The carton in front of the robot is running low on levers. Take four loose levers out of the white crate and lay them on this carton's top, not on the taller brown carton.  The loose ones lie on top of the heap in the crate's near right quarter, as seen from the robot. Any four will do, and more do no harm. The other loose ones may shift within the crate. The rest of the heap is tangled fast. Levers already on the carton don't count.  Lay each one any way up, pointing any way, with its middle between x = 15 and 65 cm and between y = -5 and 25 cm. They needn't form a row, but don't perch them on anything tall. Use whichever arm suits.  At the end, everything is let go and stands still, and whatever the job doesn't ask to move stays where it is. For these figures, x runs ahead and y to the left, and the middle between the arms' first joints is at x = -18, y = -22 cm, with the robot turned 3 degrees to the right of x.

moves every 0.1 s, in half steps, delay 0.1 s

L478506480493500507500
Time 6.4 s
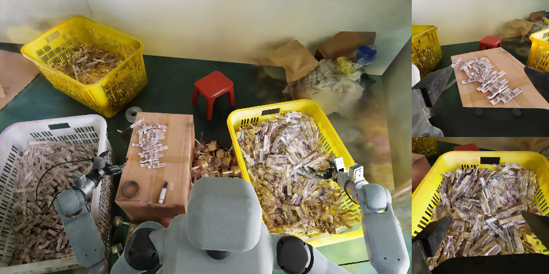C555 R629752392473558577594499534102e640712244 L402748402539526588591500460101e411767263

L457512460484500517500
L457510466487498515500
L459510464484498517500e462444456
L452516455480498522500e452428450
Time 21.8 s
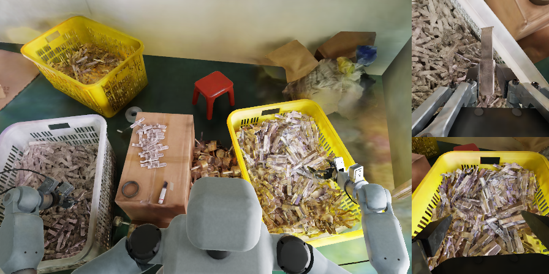C555 R629752392473558577594499534102e640712244 L355773353510594534586509449023e384695245

L549478535504526500490
L547482530502524500490
L557482533500528498490e483514529
L551482533502526498490e485516529
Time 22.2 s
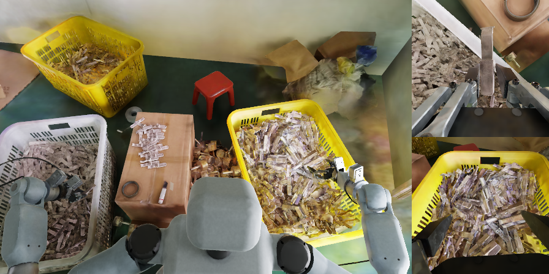C555 R629752392473558577594499534102e640712244 L366768359517593532575509434023e382696249

L551484535502524498490
L557486537500528500490
L553488535502526500490
L551490533502524498490
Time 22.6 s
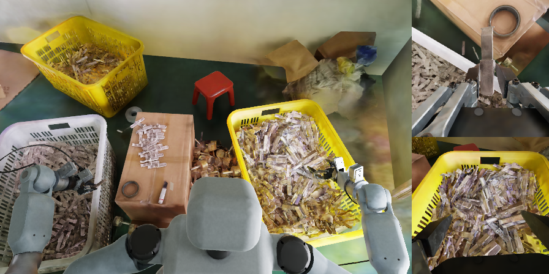C555 R629752392473558577594499534102e640712244 L377765366524593529561509421023e378697257

L557492533500526498490
L555494535500526498490
L555498533498526500490
L559500535498526500490
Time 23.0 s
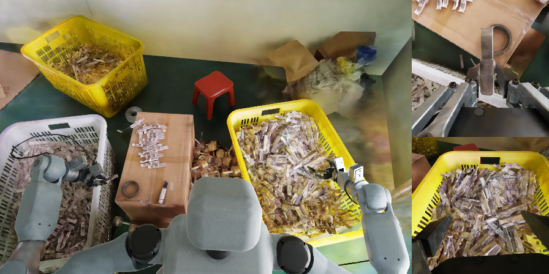C555 R629752392473558577594499534102e640712244 L388764373530592524546508412023e375698265

L559500537500524498490
L555506535498524498490
L557510535498524500490
L561512538498524500490
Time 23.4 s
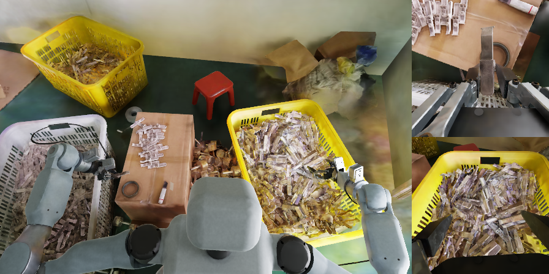C555 R629752392473558577594499534102e640712244 L400765380534592517529507405023e373698276

L538508522498516500490
L534514521498514500490
L543522530496516500490
L561526536496522500490
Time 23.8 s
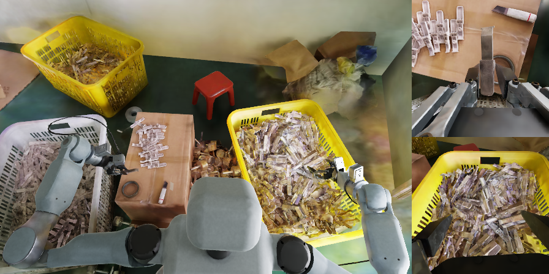C555 R629752392473558577594499534102e640712244 L409767386536593512517506402023e372699287

L536518521498514500490
L532524519498510502490
L540536528496512502490
L555542531494516501490
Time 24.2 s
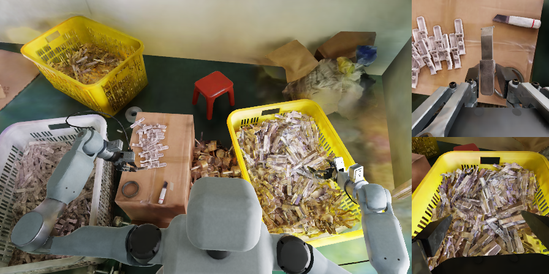C555 R629752392473558577594499534102e640712244 L419772391536593506506505400023e372700298

L530528521496510502490
L527534516e507490535
L526548520498500502490e507486537
L531550515
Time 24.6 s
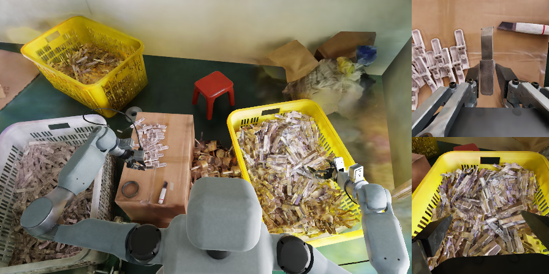C555 R629752392473558577594499534102e640712244 L427779396536593502500503400023e373700308

L523538514496500502490
L515534509
L509532507
L506528503
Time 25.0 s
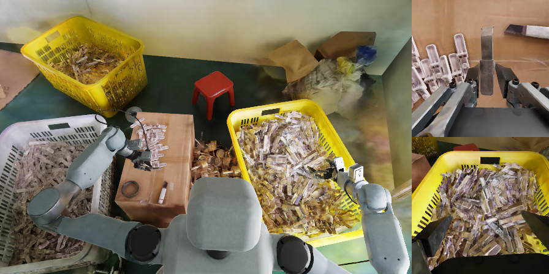C555 R629752392473558577594499534102e640712244 L431787399535594501499501400023e375700315

L506522503
L504518502
L504516502e505490512
L504516502e505488512
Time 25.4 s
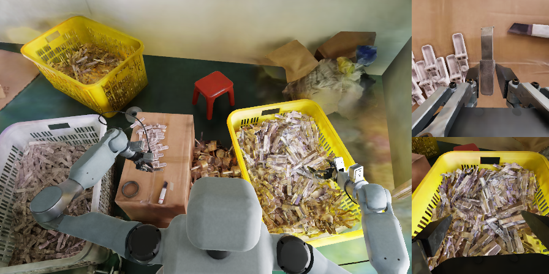C555 R629752392473558577594499534102e640712244 L433791399535594501499501400023e375700317

L502514504
L502512504
L500508502
L500504500
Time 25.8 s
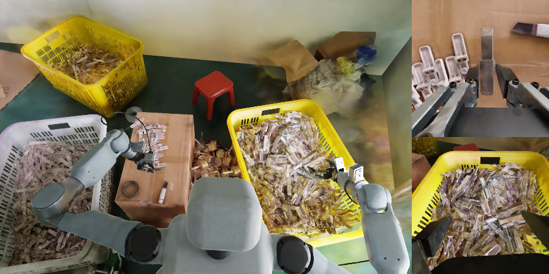C555 R629752392473558577594499534102e640712244 L433793400535594501499501400023e376699318

hold
hold
L498508500
L498514500
L498510498
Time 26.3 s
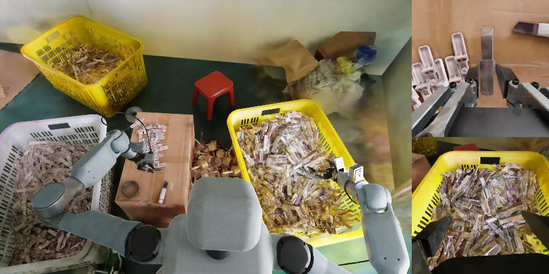C555 R629752392473558577594499534102e640712244 L433794400535594501499501400023e376699318

L500510500
L500514500
L500512498
L500510498
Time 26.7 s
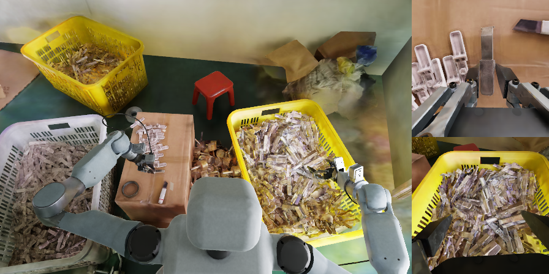C555 R629752392473558577594499534102e640712244 L433796400535594501499501400023e376699319

L500512500
L498510500
L498512500
L500514500
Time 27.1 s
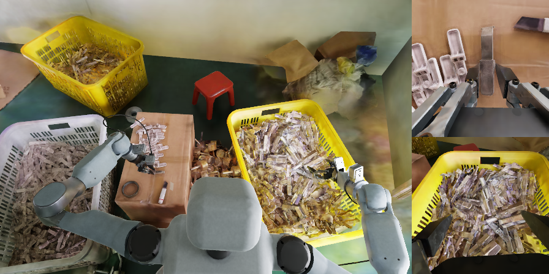C555 R629752392473558577594499534102e640712244 L433798400535594501499501400023e376700319

L500510498
L498512498e503492508
L498518498e503492510
L500500500500500500490
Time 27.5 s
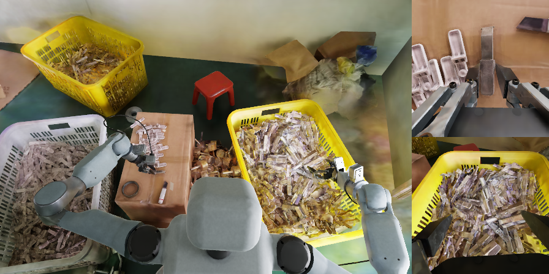C555 R629752392473558577594499534102e640712244 L434799401536593501499502400023e376699320

L500500500
hold
hold
L500502498500500500514
L500502498500500500513
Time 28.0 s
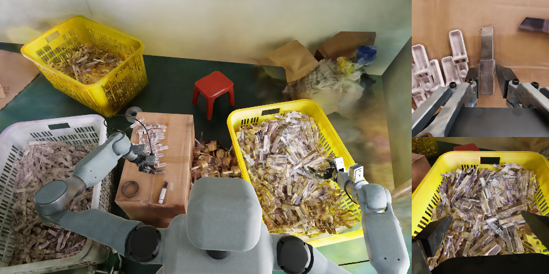C555 R629752392473558577594499534102e640712244 L434799401536593501499502400024e376699320

L500502498500500500511
hold
hold
hold
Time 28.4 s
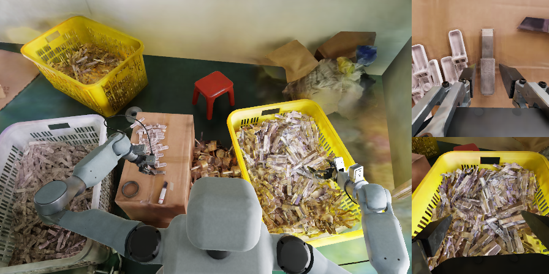C555 R629752392473558577594499534102e640712244 L434799401536593501499502400035e376698320

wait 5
L485468493496500502500
L469434485493500505500
L445414483493500505500
L432412474491500505500
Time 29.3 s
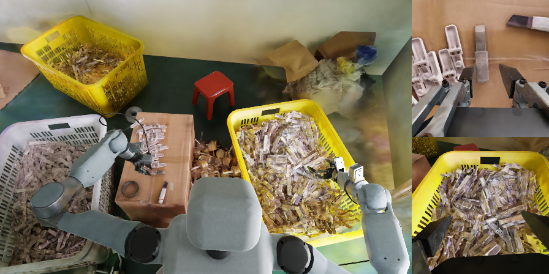C555 R629752392473558577594499534102e640712244 L429791397534594497499497400035e375697317

L428434477493494507500
L437452482495490506500
L444462479493488505500
L459472488495490506500
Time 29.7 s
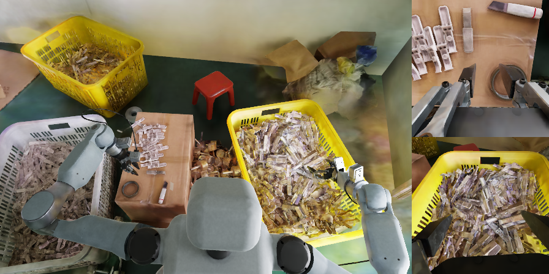C555 R629752392473558577594499534102e640712244 L416780391529595492503490401035e374696310

L457476486497490506500
L446476477495488506500
L432476470493484507500
L446480479493488507500
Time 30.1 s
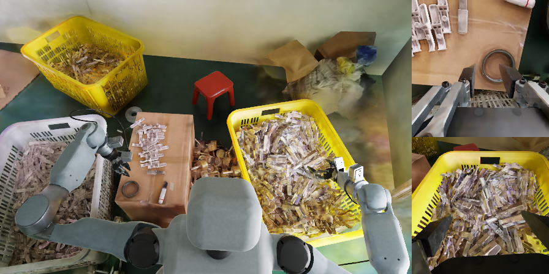C555 R629752392473558577594499534102e640712244 L407775387526596490511487401035e373692306

L442482477493486507500e506446482
L434484472495484508500
L426486469495482508500
L451488482495488506500e507460489
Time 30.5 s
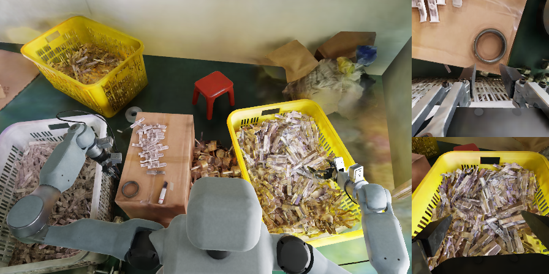C555 R629752392473558577594499534102e640712244 L395772381523597488521483404035e374684302

L450492479495486506500e507462491
L436496472495484508500
L429498467493480507500
L450494477495486506500e510458495
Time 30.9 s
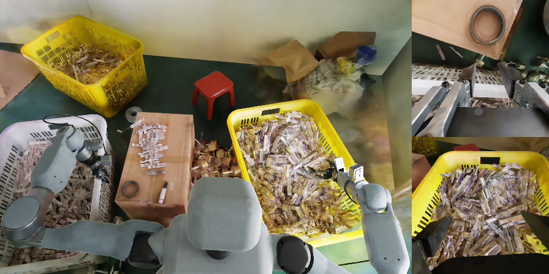C555 R629752392473558577594499534102e640712244 L384771376520597487531481407035e374678298

L448498479497486506500e516446497
L434504470495482508500
L427508463495480508500
L448504477497486506500e516460501
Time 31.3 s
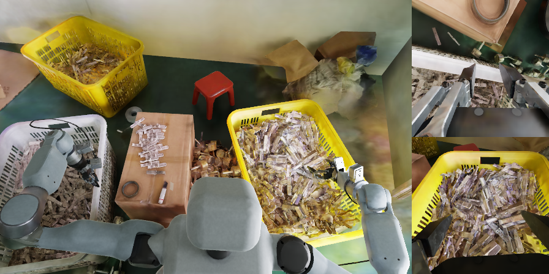C555 R629752392473558577594499534102e640712244 L373772370518597486542480412035e377670297

L450506479499486506500e517454508
L435512468497482510500
L429518461495478508500
L450508477497484506500
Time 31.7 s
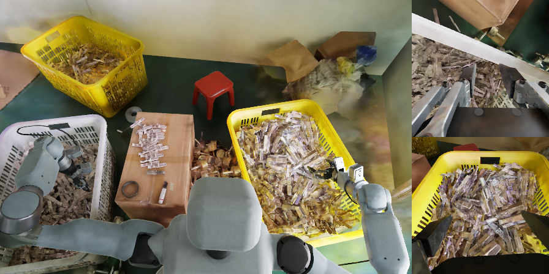C555 R629752392473558577594499534102e640712244 L363774365515598487553481417035e379665297

L450512479501486506500e509480509
L444520475501482506500e509480509
L429526461497480510500
L450518475499486506500
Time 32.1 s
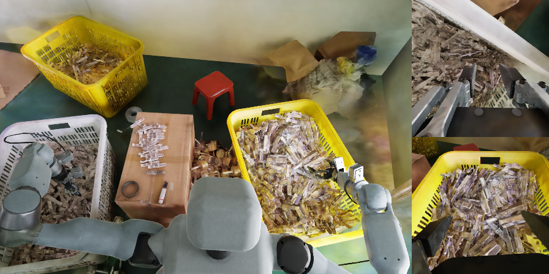C555 R629752392473558577594499534102e640712244 L352777360512599489563483424035e380663297

L454520478501486506500
L446528477503482508500
L440536471501480508500
L458524478501486506500e497504506
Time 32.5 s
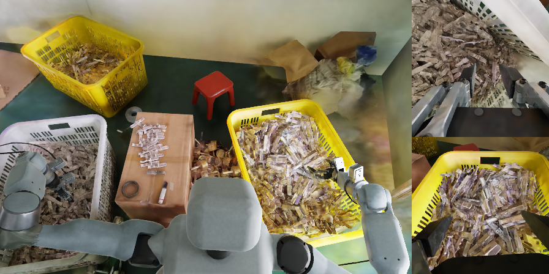C555 R629752392473558577594499534102e640712244 L342783355509599491572487431035e379664296

L458526480501486506500e498504504
L448536475501482510500
L444546471503480510500
L462530480503488506500
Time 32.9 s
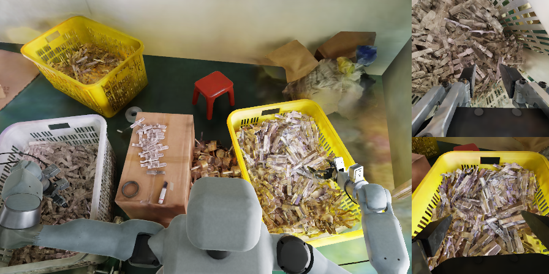C555 R629752392473558577594499534102e640712244 L333790351504600494580493440035e378667297

L463530483503488506500
L457542482505484509500
L452554474503482510500
L466536481501486506500
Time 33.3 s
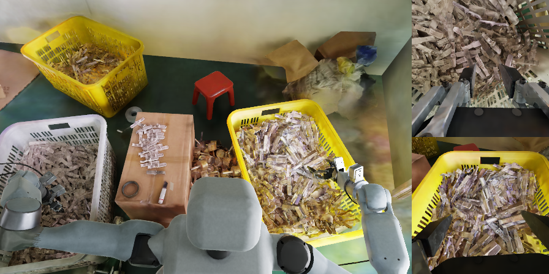C555 R629752392473558577594499534102e640712244 L325799347499600497586499448035e376671296

L469536485503488506500
L461548486507486511500
L462560478505484510500
L473542484501490506500
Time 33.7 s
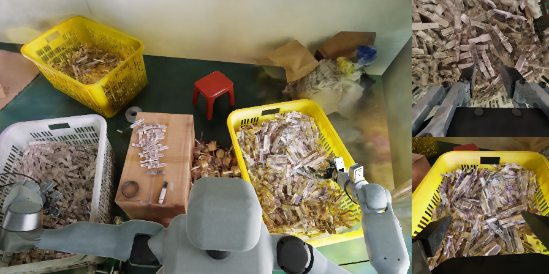C555 R629752392473558577594499534102e640712244 L318809344493600500590506457035e375677296

L473540488503490508500
L467552489505488510500
L472566481505488509500
L479544488503490506500
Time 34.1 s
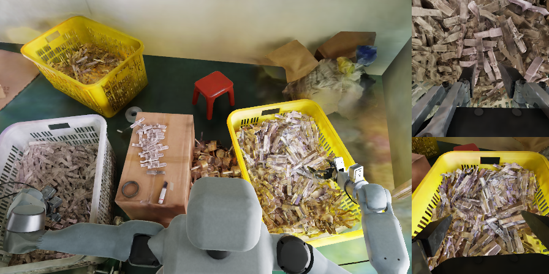C555 R629752392473558577594499534102e640712244 L313819342487599502593513464035e373683296

L479542488503494506500
L474552494505498507500
L481560486503498506500
L481546488503498506500
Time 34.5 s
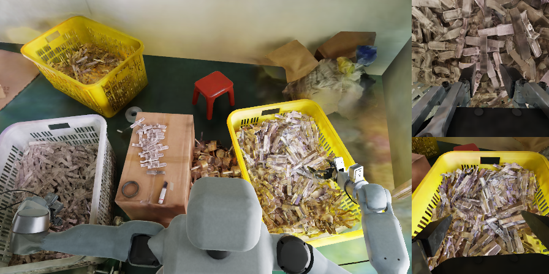C555 R629752392473558577594499534102e640712244 L310830340483598505593518468035e372691296

L487522493
L488518495
L488520499
L492524499
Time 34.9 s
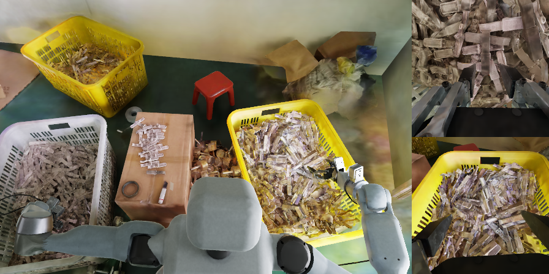C555 R629752392473558577594499534102e640712244 L308837338481598506593520469035e372697296

L492516503
L490510503
L492510503
L492510503
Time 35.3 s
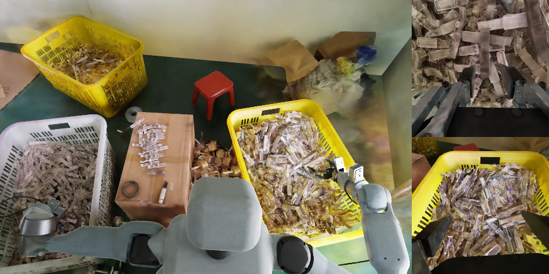C555 R629752392473558577594499534102e640712244 L307841338481598506593520469035e372701297

L494510503
L494508503
L494502503
L496498504
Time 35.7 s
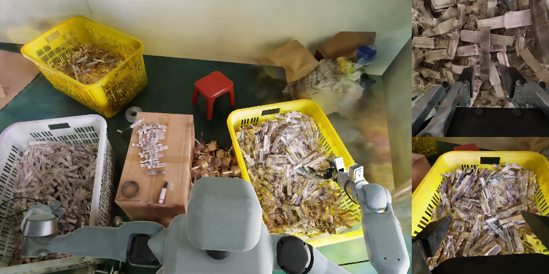C555 R629752392473558577594499534102e640712244 L306843338481598506593520469035e372704297

L495496506
L496496504
L496496504
L496496504
L496496504
L498496504
L498496504
L498498504
L498498504
L498496504
L498496504
L498496504
L498496504
L498498504
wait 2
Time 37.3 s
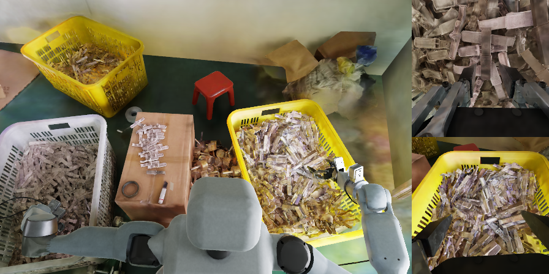C555 R629752392473558577594499534102e640712244 L306843338481598506593520469035e372704297

hold
L498504500
L496510500502500502500
L494514499
L496516496
L496510498
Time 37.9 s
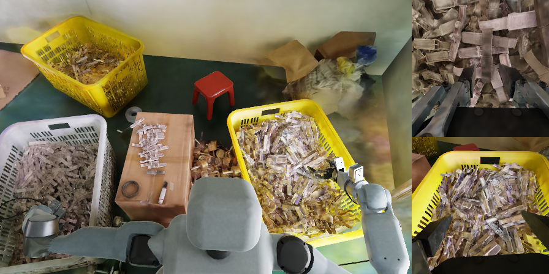C555 R629752392473558577594499534102e640712244 L306845338480598507593521469035e372706297

L494508499
L494510501
L496514500
L496514502
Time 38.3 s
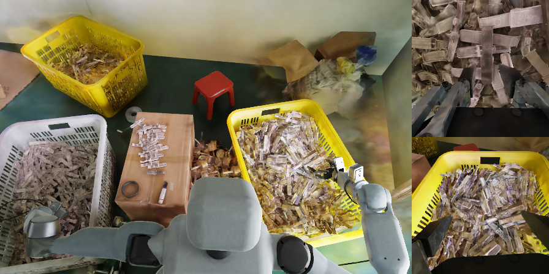C555 R629752392473558577594499534102e640712244 L305848338480598507593521469035e372709297

L496508500500498502500
L496508502
L498510502
L498510502
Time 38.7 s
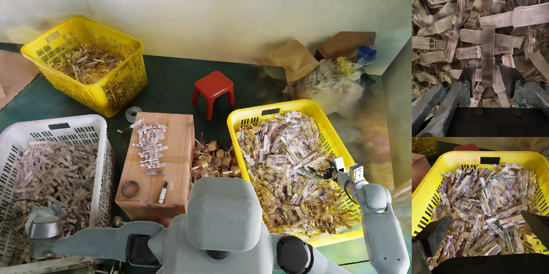C555 R629752392473558577594499534102e640712244 L304850338479598506593522470035e372712297

L496508502
L496508502
L498508502
L496506502
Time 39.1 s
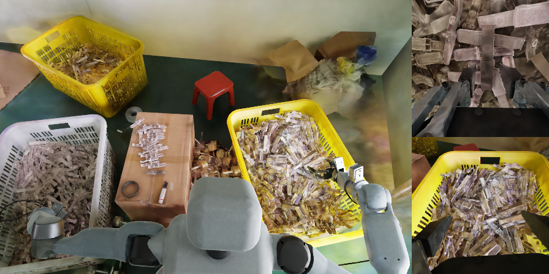C555 R629752392473558577594499534102e640712244 L304852338479598506593521470035e373714297

L496504502
L496506500
L498506502
L498506502
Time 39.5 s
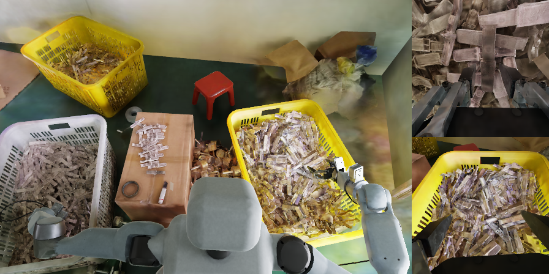C555 R629752392473558577594499534102e640712244 L304853338479598506593522470035e373716298

L498504502
hold
hold
hold
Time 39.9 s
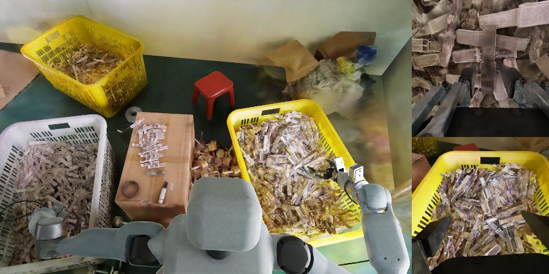C555 R629752392473558577594499534102e640712244 L303854338479598506593522470035e374717298

hold
L500500500500500500465
L500500500500500500465
L500500500500500500476
L500500500500500500478
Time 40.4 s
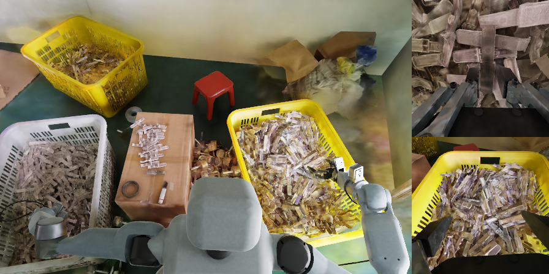C555 R629752392473558577594499534102e640712244 L303854338479598506593522470022e373717298

L500500500500500500478
L500500500500500500478
L502486498
L502472498
L506430497
L512400495
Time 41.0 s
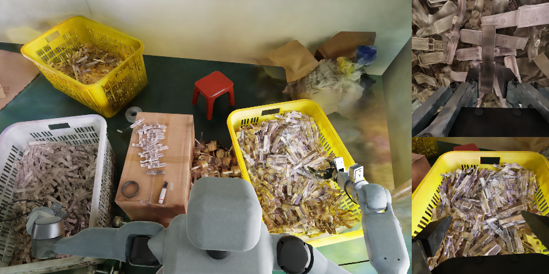C555 R629752392473558577594499534102e640712244 L303849338479598507593522470022e373711297

L515384493
L523392488
L519442488
L513488489
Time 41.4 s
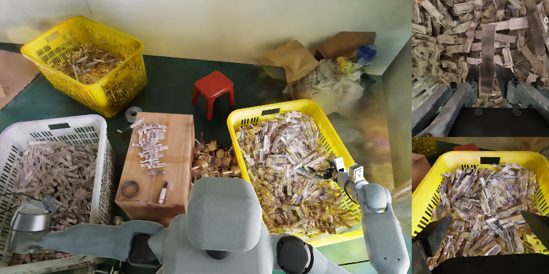C555 R629752392473558577594499534102e640712244 L304827339479597507593523471022e372689297

L513510491
L503504494
L500500496
hold
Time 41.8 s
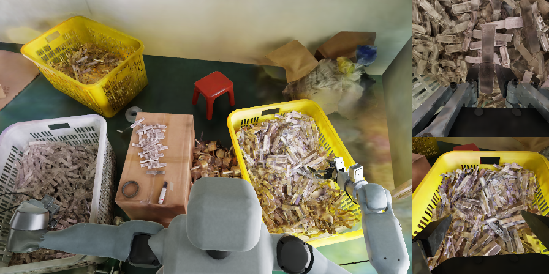C555 R629752392473558577594499534102e640712244 L306826338479598507593522470022e373687297

L500500496
L500500496
L500500496
L500500496
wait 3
L508462503
L516424505
L525400514500510498490
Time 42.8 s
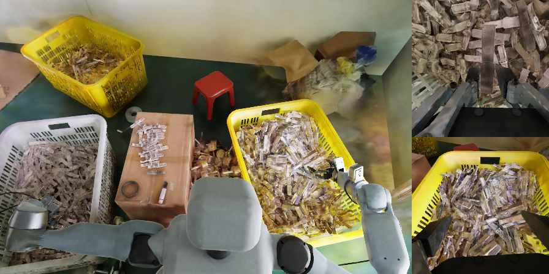C555 R629752392473558577594499534102e640712244 L307821338479598506593522470022e374682297

L539400514498518496490
L549402516496522496490
L552404521496524498490
L562410530498526496490
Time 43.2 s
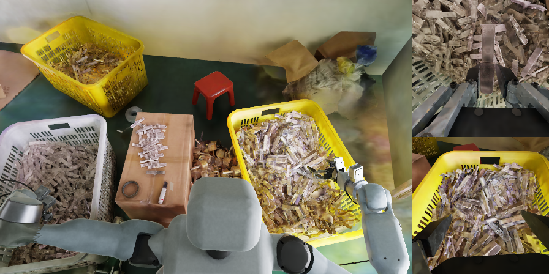C555 R629752392473558577594499534102e640712244 L313800340481598507589520459022e380663296

L569412532499526494490
L577418535496528496490
L581424537496530496490
L591434540497532494490
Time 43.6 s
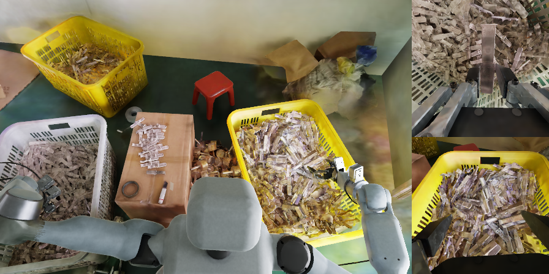C555 R629752392473558577594499534102e640712244 L327782346485599507580516442022e388648295

L593440541496532496490
L585456540498528496490
L575470535498524496490
L570474528496522496490
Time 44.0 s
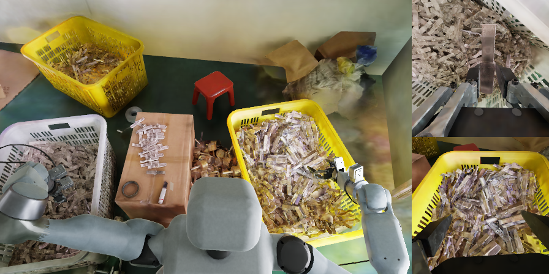C555 R629752392473558577594499534102e640712244 L343771353489599507567513426022e396639294

L546482520498514498490
L544488522500514498490
L558488525498518498490
L571484533498522498490
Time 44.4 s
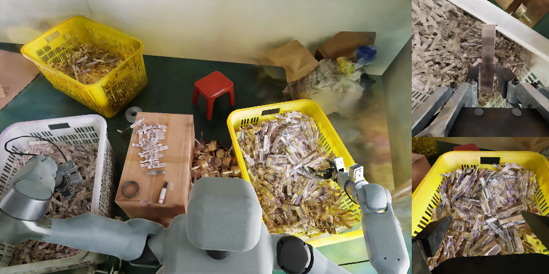C555 R629752392473558577594499534102e640712244 L353768357492599507558510419022e399636294

L546490520498514498490
L547496518498514498490
L558496525496518498490
L573494533496522496490
